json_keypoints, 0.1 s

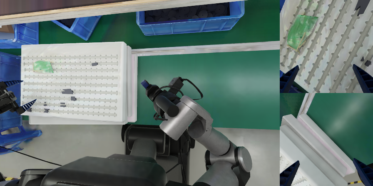R 299 -77 223, 27 42 -87, -68 -55 -48, 102. L 299 529 270, 42 -29 -86, -86 -45 -26, 102. Camera 300 -198 995, -1 22 -98, 0 -98 -22
{"right": {"points": [266.0, -126.9, 327.0, 340.4, -43.0, 252.5, 257.1, -110.4, 193.6]}, "left": {"points": [248.9, 563.9, 373.4, 246.6, 501.1, 254.3, 351.1, 555.9, 286.1]}}

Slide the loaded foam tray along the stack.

{"right": {"points": [268.9, -118.5, 331.2, 343.1, -36.5, 254.3, 255.1, -100.4, 198.5]}, "left": {"points": [249.5, 573.4, 373.6, 244.1, 512.9, 253.4, 350.7, 563.4, 285.4]}}
